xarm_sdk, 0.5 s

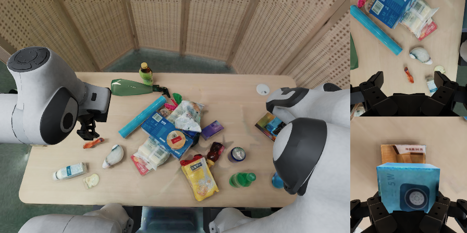R 425 -489 84, 0 0 -100, -73 69 0, 70. L 330 252 324, 0 0 -100, -100 0 0, 85. Camera 119 -13 920, 37 2 -93, 4 -100 0
right.set_servo_cartesian([425.4, -488.9, 83.7, -179.9, -0.2, -133.3])
right.set_gripper_position(703)
left.set_servo_cartesian([329.8, 252.0, 323.7, -179.9, 0.2, -90.0])
left.set_gripper_position(850)

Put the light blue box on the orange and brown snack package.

right.set_servo_cartesian([427.4, -489.9, 79.4, -180.0, 0.0, -133.7])
right.set_gripper_position(300)
